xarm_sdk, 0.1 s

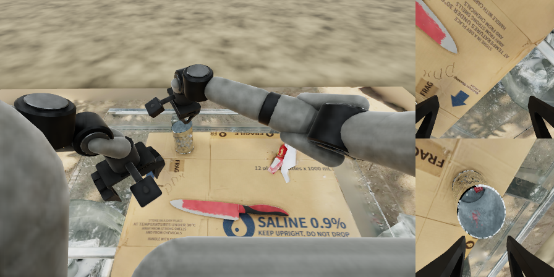R 578 143 157, 25 11 -96, 84 47 27, 42. L 315 227 168, 0 -1 -100, -65 76 -1, 89. Base. Camera 63 58 586, 69 1 -72, 1 -100 -1
right.set_servo_cartesian([578.0, 142.9, 156.6, 164.5, 1.5, 118.6])
right.set_gripper_position(394)
left.set_servo_cartesian([315.3, 226.6, 167.9, -179.4, -0.4, -139.7])
left.set_gripper_position(842)
base.move(0.0, 0.0, 0.0)

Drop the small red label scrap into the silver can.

right.set_servo_cartesian([588.3, 118.4, 178.0, 166.9, 1.1, 108.5])
right.set_gripper_position(772)
left.set_servo_cartesian([315.3, 226.6, 167.8, -179.5, -0.4, -139.6])
left.set_gripper_position(850)
